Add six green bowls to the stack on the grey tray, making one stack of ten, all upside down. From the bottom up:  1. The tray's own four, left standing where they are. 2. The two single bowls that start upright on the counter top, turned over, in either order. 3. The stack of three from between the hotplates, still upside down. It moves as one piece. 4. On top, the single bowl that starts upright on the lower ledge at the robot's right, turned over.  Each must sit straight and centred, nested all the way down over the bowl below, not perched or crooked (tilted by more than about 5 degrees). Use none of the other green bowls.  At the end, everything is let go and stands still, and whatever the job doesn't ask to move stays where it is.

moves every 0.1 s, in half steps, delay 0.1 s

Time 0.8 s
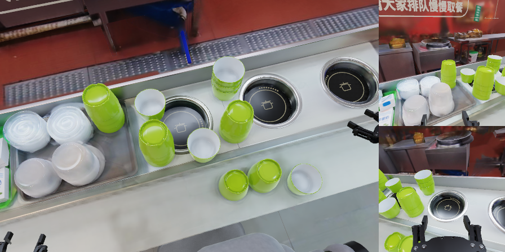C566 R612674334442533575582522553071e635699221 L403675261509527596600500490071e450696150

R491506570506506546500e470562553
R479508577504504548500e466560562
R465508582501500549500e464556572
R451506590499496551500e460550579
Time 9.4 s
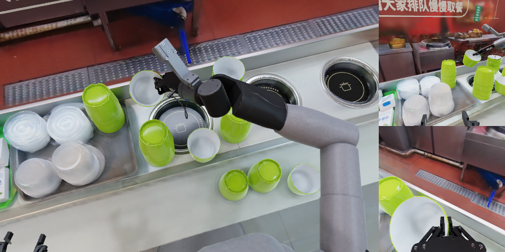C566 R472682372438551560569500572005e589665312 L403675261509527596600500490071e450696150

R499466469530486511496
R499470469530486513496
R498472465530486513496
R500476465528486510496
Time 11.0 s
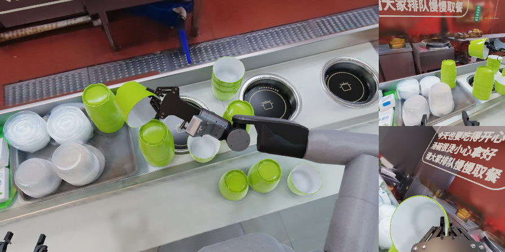C566 R469654343411471536546447571005e607672306 L403675261509527596600500490071e450696150

R496480470530486511497
R496478470530488511497
R494476470528488512497
R496474472528486512497
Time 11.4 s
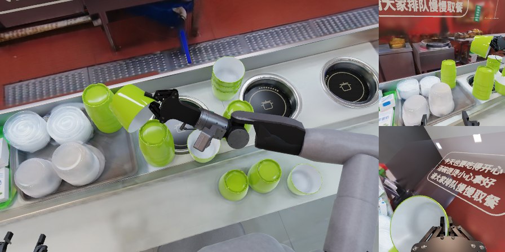C566 R469648336412456518545435562004e606673306 L403675261509527596600500490071e450696150

R495474474530486511497
R496478483525490510497
R497478487519492508497
R498486491509496504497
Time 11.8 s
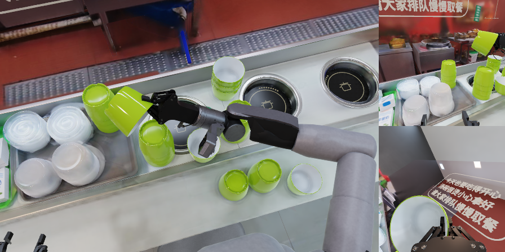C566 R469644331414449502544428553004e602674308 L403675261509527596600500490071e450696150

R498494500
hold
hold
L502500502500500498500e498502502
L504498509506502493500e494508507
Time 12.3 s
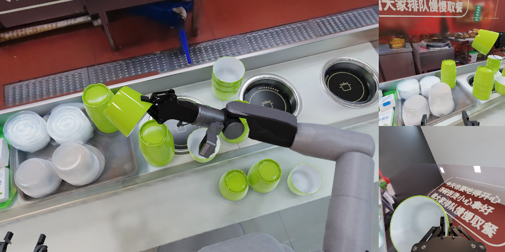C566 R468644331414448501545427552004e602674308 L403675261509527596600500490071e449697150

L510494521511506486500e489516514
L511490531515510479500e481524522
L514488540518512473500e475530529
L518486547521514470500e471536537
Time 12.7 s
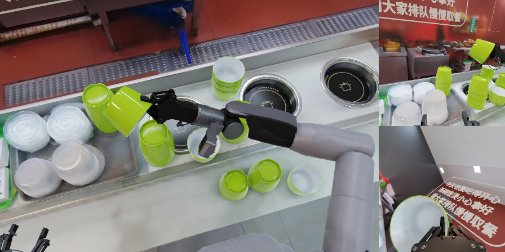C566 R468643331414448501545427552004e601674308 L406673267518515597598487483071e446701154

L525482555522518464500e468538544
L531478562521524460500e462538553
L534476567519526459500e458538560
L540474570517528459500e457534564
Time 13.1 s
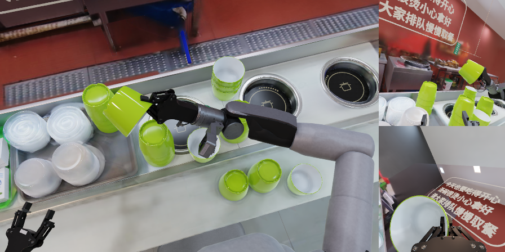C566 R468643331414448501545427552004e601674308 L411670278533496594589467468071e440707162

L547472572515532458500e456530570
L551470573511536461500e453524574
L558470572508538463500e450516577
L562470571503538466500e452510575
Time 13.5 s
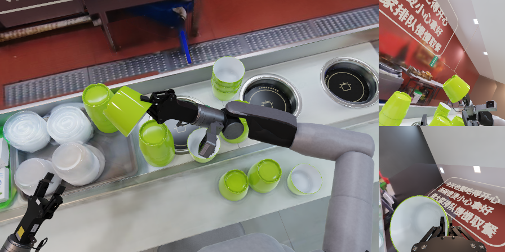C566 R468643331414448501545427552004e601674308 L422663294551472581561445443071e430713178

L565474568498538471500e454502576
L566474562495538474500e455494574
L567478558491536477500e458488570
L564484553487534483500e461482565
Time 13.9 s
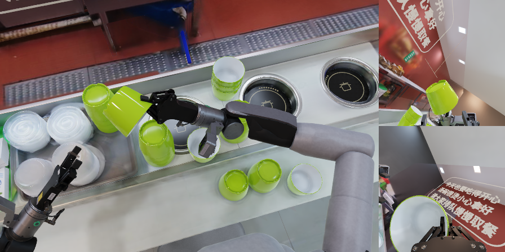C566 R468643331414448501545427552004e601674308 L436658307565463567531433433071e422712193

L561488546487532487500e462478561
L556492543486528489500e465474554
L549496536487526493500e469472546
L543500530487522495500e474472541
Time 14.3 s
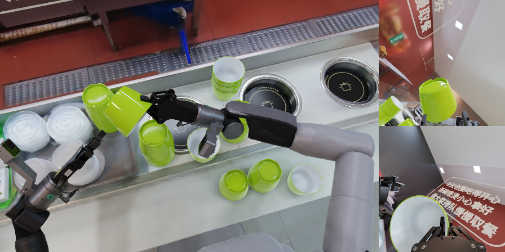C566 R468643331414448501545427552004e601674308 L448656315574462555510424435071e415708203

L533502526486516497500e479474532
L528504521488514499500e482476527
L521504517490510500500e485480521
L513502513492508498500e491486514
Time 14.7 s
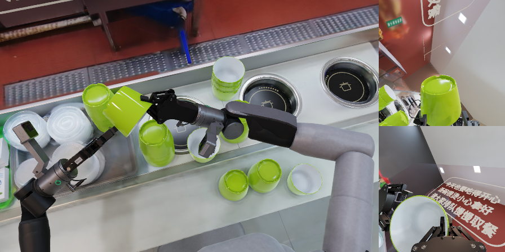C566 R468643331414448501545427552004e601674308 L453656319579465551502419441071e411704209

L507502506496504499500e494492509
Le497496503
hold
hold
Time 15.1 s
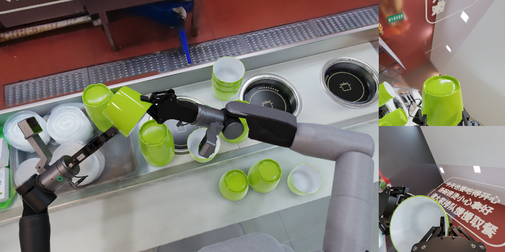C566 R468643331414448501545427552004e601674308 L454657320580466550500418443071e410702211

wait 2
L505500507499500496500
L509500514498500491500
L513496513
L514494509e490486506
R495508493 L512488503e485478501
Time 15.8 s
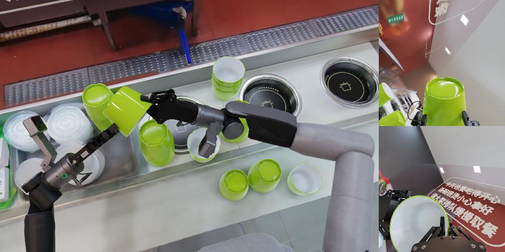C566 R468643331414448501545427552004e601674308 L456657323578463550497417444071e411703212

R493516486 L511490498
R491520484 L504494499
R489522483 L505494497
R489520483 L505492497
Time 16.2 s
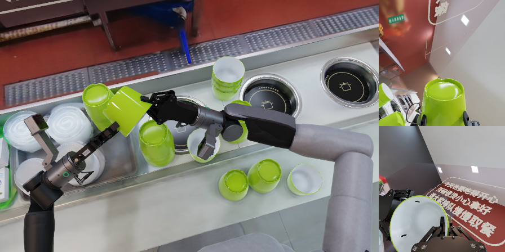C566 R468644331416446503547428551004e601674308 L457656323578464551498417444071e409700211

R489520483 L505492497
R490522481 L505492495e492486498
R490526479 L503492495e492486498
R491528477499496496514 L505490495
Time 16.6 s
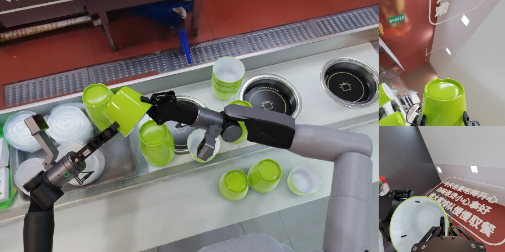C566 R468644331416446503548428551004e601675308 L457656323578464551498417445071e408699211

R491528477501496496506 L505490497
R485532482502488492508 L500490502505500505500
R482532490502480490500 L492492507506498510500
R477536495507474487506 L485490511508496512500
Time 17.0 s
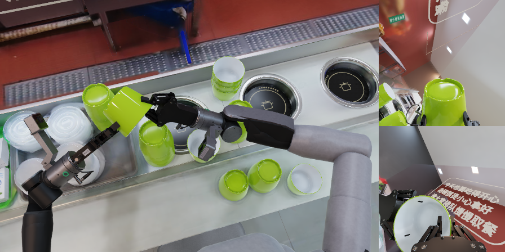C566 R468646330415447498544428553017e599675309 L456657324579467551502417444071e408698212

R476538497509472486500 L482492515509496514500
R474540498506476481509 L482490516511494517500e488478516
R473538500503480476506 L482490518511494515500e487474513
R474538498498484471510 L480490516511494517500
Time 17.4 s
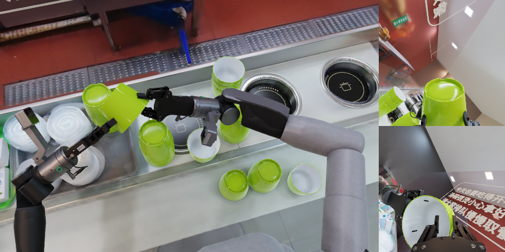C566 R465649333413454485531424557027e595672310 L453657327581473553513421440071e407696214

R476538497495488468507 L480490516509494516500
R477536495493490468511 L482490516509496516500
R477536495492490470507 L482490516511496517500
R479534495494490470510 L484490517511494517500
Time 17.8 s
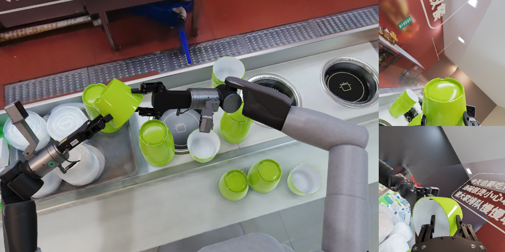C566 R462653336406471481511424564043e593665311 L448659332581483556528427437071e405692217

R479536495497490469507 L484492517511494517500e492478510
R479534493494490470511 L484492517511496517500e492476510
R477534493492488470507 L484494517511496517500
R479532495492486472511 L486494517511496517500
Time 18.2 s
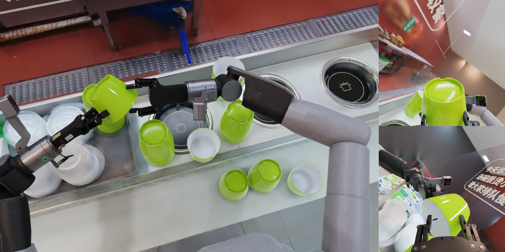C566 R459657339403489478493428569058e590660312 L444660336580492559541436435071e404689220

R478528497492486474507 L488496518511496517500
R478526499489490477508 L488496518509496514500
R475522501487494483500 L488498516509496514500
R475522501485494484500 L490500516511496517500
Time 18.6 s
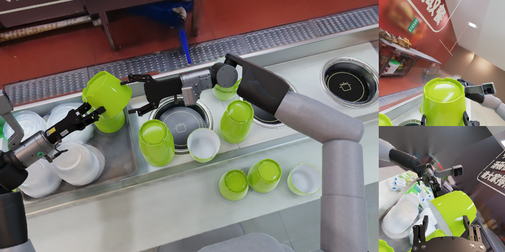C566 R455660342403501474480436574070e584657313 L439662340578499563552445434071e404687222

R475522503483492486500 L492500517509496516500
R475522503482492488500 L492502517509496516500
R475522503482492488500 L493504515509498516500
R473522500482496490500 L495504515509498514500
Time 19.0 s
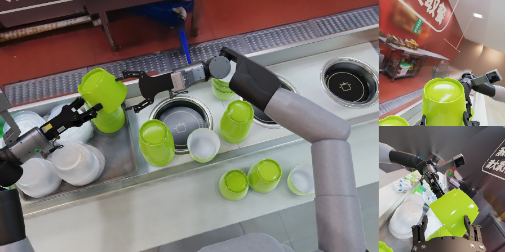C566 R452662346404505471472448581071e577658313 L435664344575506566562457434071e403685224

R471522502482502496500 L497504516509498514500
R471524500482502498500 L497506514507498514500
R472524498480502496500 L499506514507498514500
R472524498480502496500 L499506514507498514500
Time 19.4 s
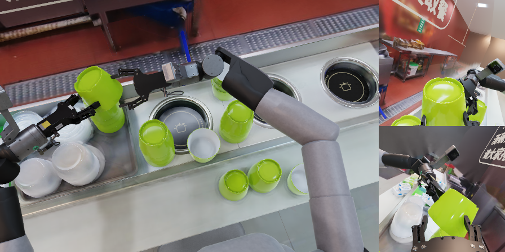C566 R448665349403503475476460588071e572661313 L431667347570512570570468436071e403684225

R472522498480502496500 L501506515507500514500
R472522496480502498500 L501506515507500514500
R473520494482504498500 L503504513508500512500
R478518489488502497500 L508502508505502507500
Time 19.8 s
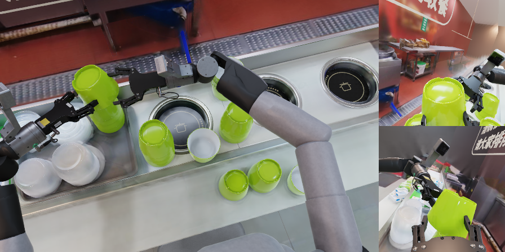C566 R443667353402501480481473594071e569663313 L428670350566516573575478437071e403684226

R480516487490502500500 L511500507505502505500
R476516487488504499500 L508502508507502508500
R479518485488504499500 L511504507505502507500
R479516485490502500500 L513502507505502505500
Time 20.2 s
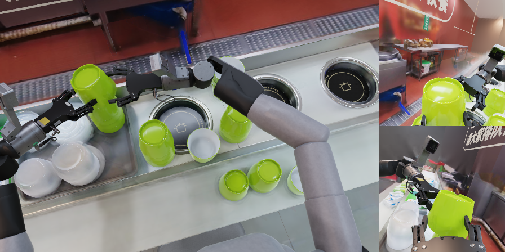C566 R441668355401499487487480597071e569664313 L426672352563518575577484439071e403683226

R481516485488502497500 L513502507505502507500
R479516483488502497500 L513502507503502507500
R482512482492500500500 L515500505503504505500
R484512480494498499500 L516500503505504503500
